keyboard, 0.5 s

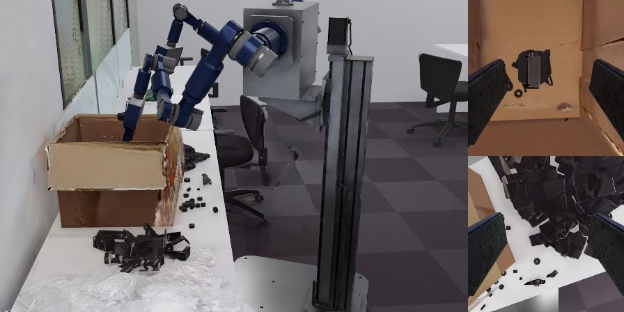R -305 499 2186, -33 94 2, 32 9 94, 65. L -376 617 1842, -31 95 10, 1 -10 99, 66. Base. Camera 867, 0 34 94, 100 0 0

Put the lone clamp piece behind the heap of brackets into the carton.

L> d17 r115 s13 k1 e2 j1
